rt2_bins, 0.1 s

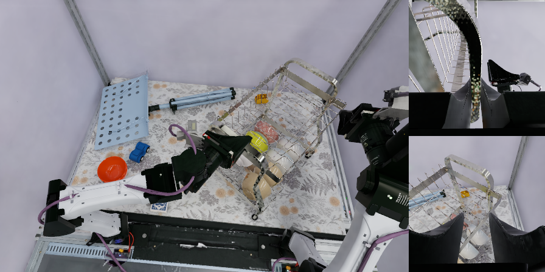R 271 -349 477, 99 -1 -12, -2 -100 -5, 40. L 206 -88 414, 82 -57 0, 0 0 100, 10. Camera -123 6 954, 52 2 -85, 8 -100 2

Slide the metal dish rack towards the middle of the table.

0 128 128 128 128 128 128 138 127 123 130 127 127 136 255
